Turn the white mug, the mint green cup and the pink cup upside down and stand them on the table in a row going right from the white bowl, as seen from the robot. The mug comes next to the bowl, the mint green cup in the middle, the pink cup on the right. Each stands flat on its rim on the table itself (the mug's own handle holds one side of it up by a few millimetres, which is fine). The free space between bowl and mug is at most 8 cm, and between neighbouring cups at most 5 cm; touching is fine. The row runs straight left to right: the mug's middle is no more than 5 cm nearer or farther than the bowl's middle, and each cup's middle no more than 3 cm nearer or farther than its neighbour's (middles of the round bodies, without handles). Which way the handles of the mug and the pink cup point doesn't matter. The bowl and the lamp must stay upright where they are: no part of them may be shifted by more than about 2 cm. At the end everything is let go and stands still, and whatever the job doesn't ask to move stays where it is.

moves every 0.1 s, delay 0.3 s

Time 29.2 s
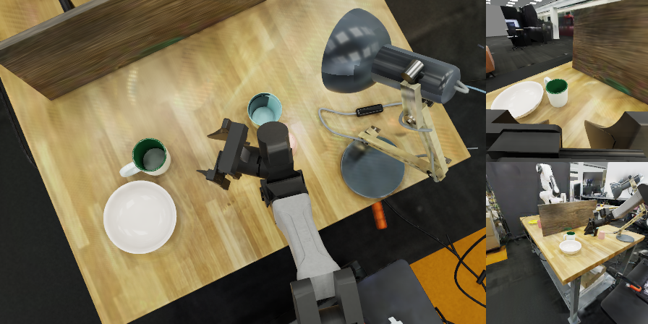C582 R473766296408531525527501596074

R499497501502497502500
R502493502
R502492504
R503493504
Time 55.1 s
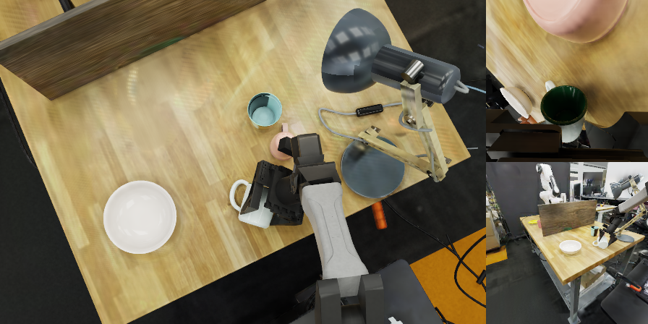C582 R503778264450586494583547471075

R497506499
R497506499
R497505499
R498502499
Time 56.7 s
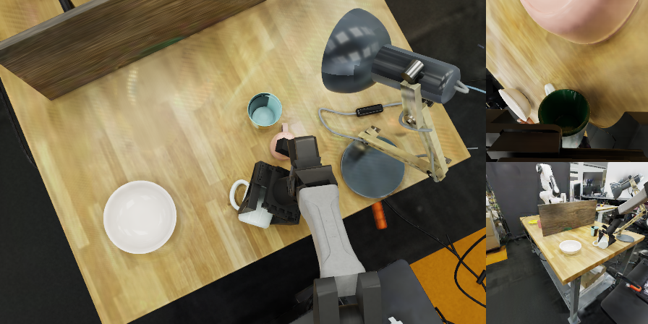C582 R502780265449586496583548472075

R503499500500500499460
R502499500500500499460
R501490499
R500481498499501499490
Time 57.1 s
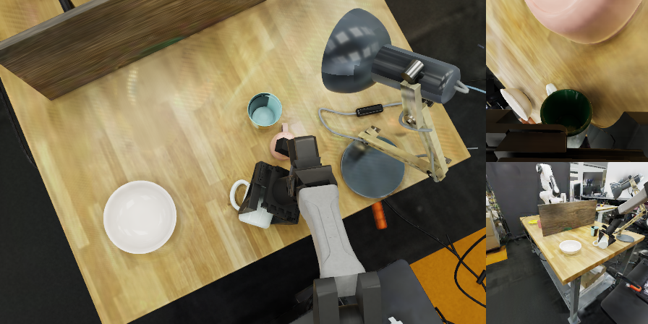C582 R501780265448586496583549472069

R497472501498509498490
R493464505499517498490
R488463508500526500490
R482465508501531504490
R479475511503529506490
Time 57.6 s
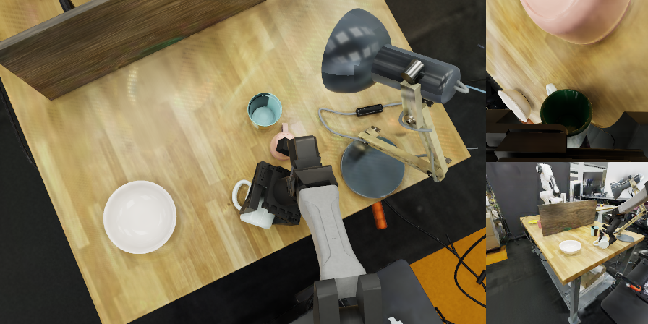C582 R503779265452588497584545468069

R479485515505525508490
R483495517506517508490
R487499516506511508490
R489494516507506507490
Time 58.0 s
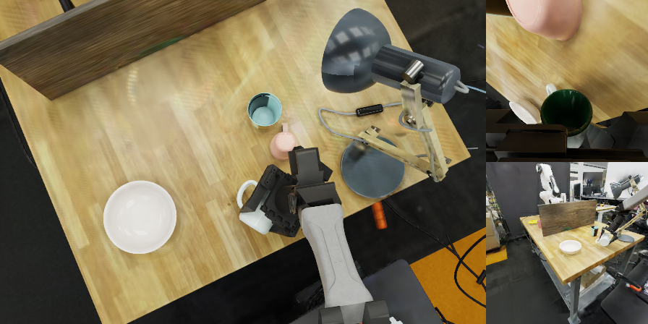C582 R502774263457590506575539446069

R489489515507503507490
R490487512506501507490
R490487509505500507490
R490487507504500507490
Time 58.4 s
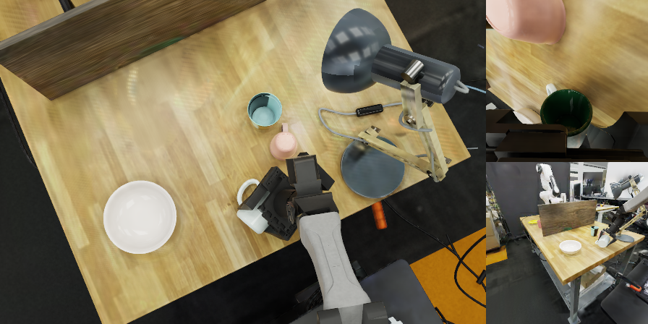C582 R501777265458590512568540438069

R490487507504500507490
R491487506504500506490
R491488504503499506490
R493489502502499505490
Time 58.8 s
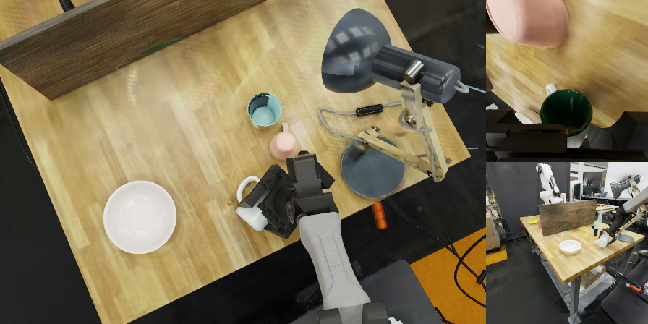C582 R501777266458590514567541438069

R495491500501499504490
R497494500
R498498499
hold
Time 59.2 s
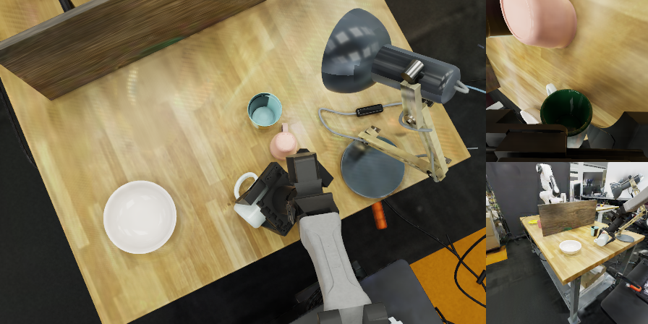C582 R499775268454587517565546439069

hold
hold
hold
R501513498
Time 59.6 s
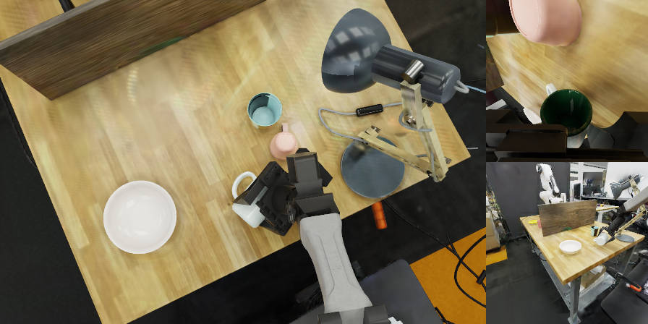C582 R498773268453586517564547440069

R501524496498500499490
R501524498499500499490
R500521502
R500519503
R500518501
R501518499
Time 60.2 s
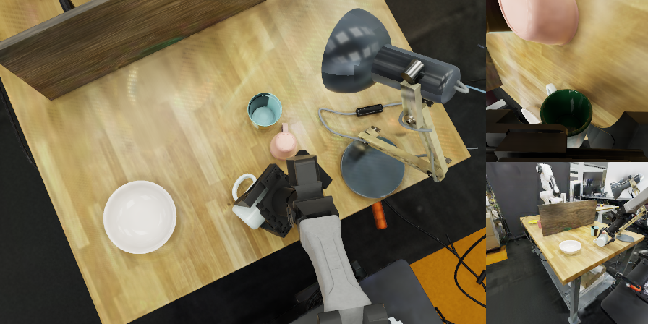C582 R498775267452586518564548440069

R501519498497500499490
R501519498497500499514
R501519497497500499507
R502518496496500499506
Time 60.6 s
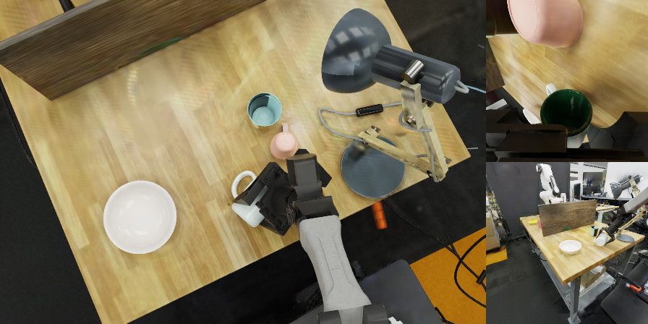C582 R498775268452586520564549441069

R502514496497500499500
R502510497497500498500
R503509496497500498500
R503507496498500498500
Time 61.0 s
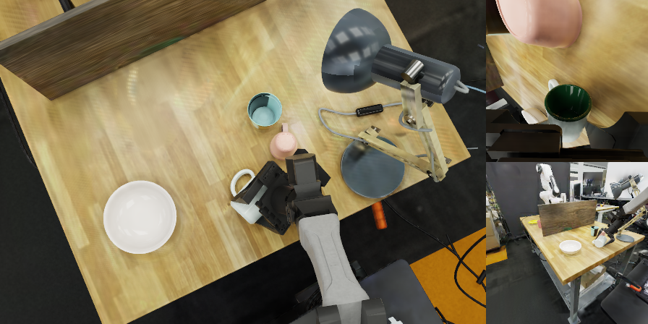C582 R498777268451585519564550441074

R503504497
R503503497
R503503497
R503503497
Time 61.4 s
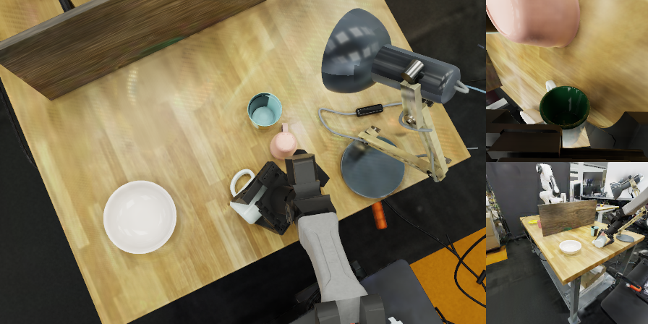C582 R498779268451585518564549441074

R503503498
R503503498
R503503498
R502503498
R502503498
R502503498
R502502498
R502502498
R502502498
R502502498
R502502498
R501502498
R501502498
R502502498
R501502498
R501502498
R505491499
R508480501500501499500
R510471500
R511462500
R512455502
R511449506505500501500
R507444510509496501500
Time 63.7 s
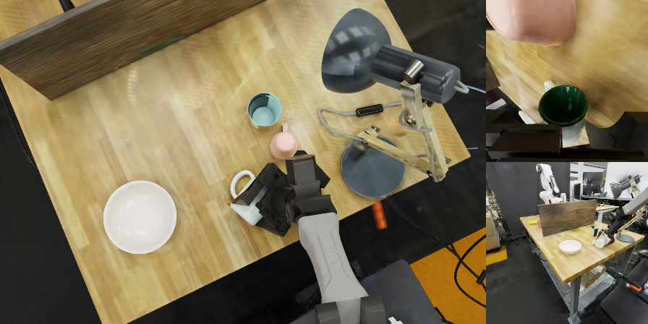C582 R499778266453587514565545439074

R504441513513493500500
R501444515521481496500
R501448515527470491500
R499453515531457486500
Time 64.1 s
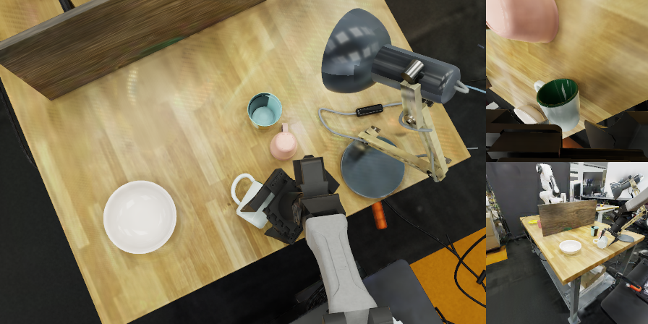C582 R503774262457590509568539438074

R496456514534448482500
R492457513534442481500
R493459513533441480500
R496463512530440480500
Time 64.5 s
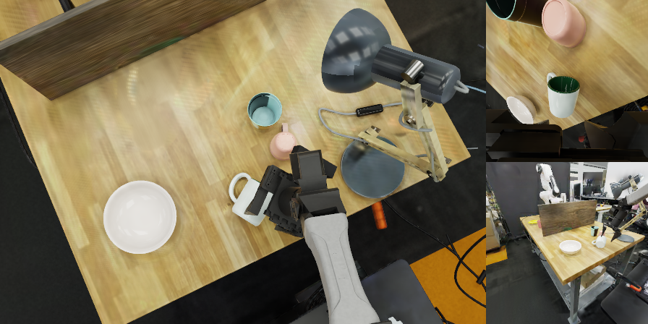C582 R506767263465593511587536466074

R497466511529440480500
R496465513528439481500
R494464516528438481500
R492466516526438481500
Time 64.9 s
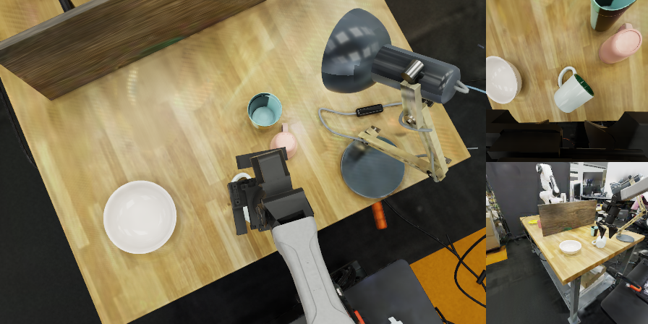C582 R503765261479597513594517528074

R491470515525439480500
R488473517524439479500
R485473521524439479500
R482472524524439480500
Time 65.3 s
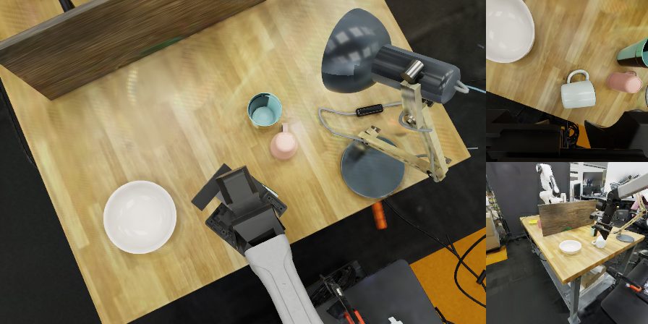C582 R503762258492598518560490579074

R480471526523440480500
R478471525522444482500
R476472525521448483500
R475473523519456487500
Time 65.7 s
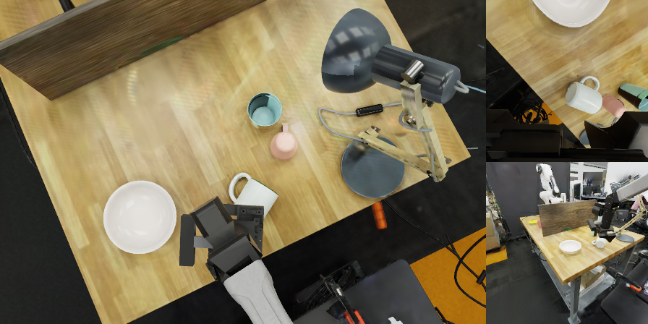C582 R504764255506597524497476597074

R475474522517463490500
R476475523515474497500
R477475523514482502500
R477474522513489507500
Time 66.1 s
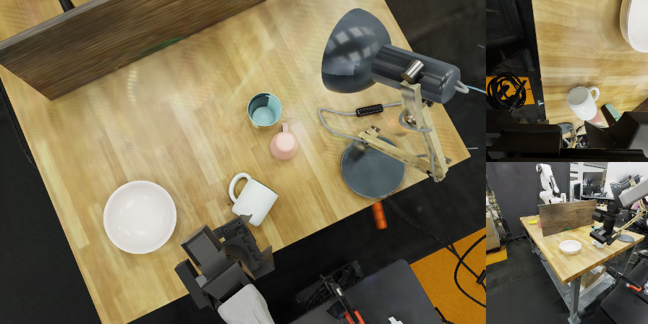C582 R505765254515593534444480581074

R477474519512494510500
R477474517511496512500
R478475515510497513500
R479475514509498513500
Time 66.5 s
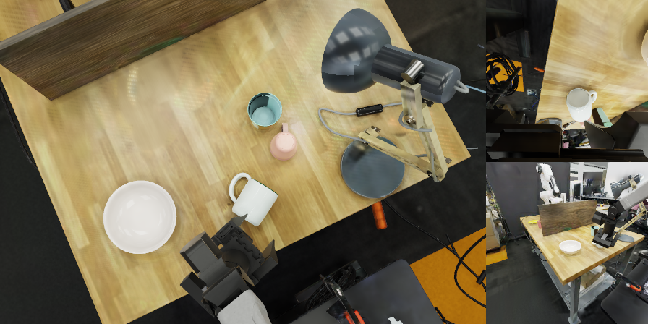C582 R505766256518590539429485568074

R479475514509498513500
R480478513508498512500
R483485510506498510500
R487494506503498507500
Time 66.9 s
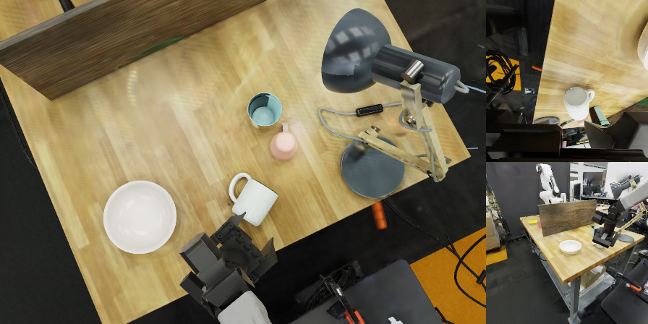C582 R504763258516589543428481567074

R491498503500499504500
R495500501
R498500501
hold
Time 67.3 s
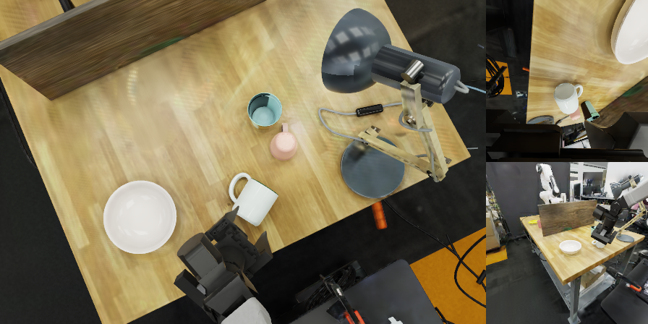C582 R500760260509587548429472565074

hold
R502502499
R502502499
R502503498
